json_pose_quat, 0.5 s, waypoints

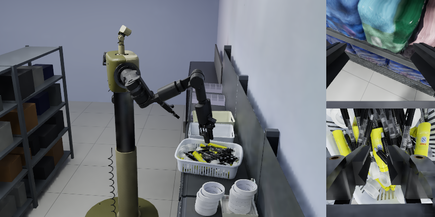R 349 -788 153, 22 2 -98, -79 -58 -19, 21. L 596 413 -206, 73 1 -69, 1 -100 0, 78. Base. Camera -285 -2133 849, 27 90 -34, 96 -28 0
{"right": {"position": [0.349, -0.788, 0.153], "rotation": [0.058, -0.884, 0.454, -0.096], "gripper": 0.021}, "left": {"position": [0.596, 0.413, -0.206], "rotation": [0.004, -0.919, -0.006, -0.395], "gripper": 0.078}, "base": [0.000, 0.000, 0.000]}

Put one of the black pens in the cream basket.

{"right": {"position": [0.328, -0.853, 0.135], "rotation": [0.098, -0.836, 0.522, -0.138], "gripper": 0.024}, "base": [0.000, 0.000, -0.004]}
